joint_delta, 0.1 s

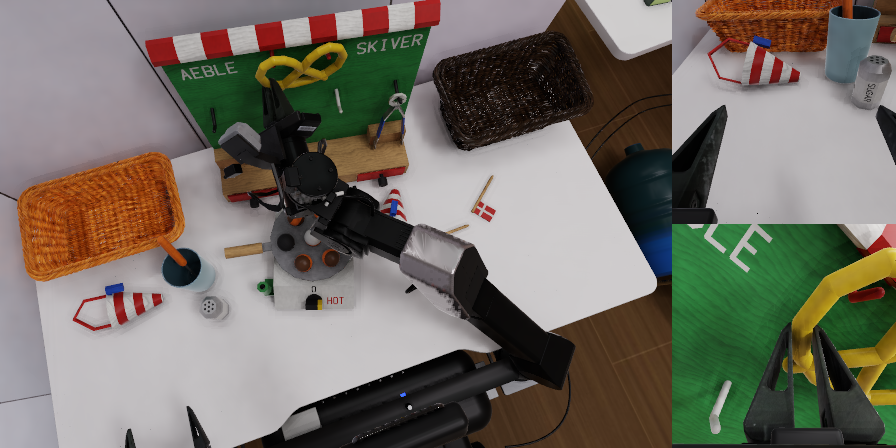R joints 43 143 -134 -24 -45 -55, 535 -3 300, 98 -4 21, -18 -73 66, 12. L joints 2 3 -1 -3 1 1, 128 336 111, 100 3 -3, 2 -100 -4, 92. Camera 158 28 845, 26 -9 -96, -33 -95 0

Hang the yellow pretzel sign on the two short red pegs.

R496510496499503502488
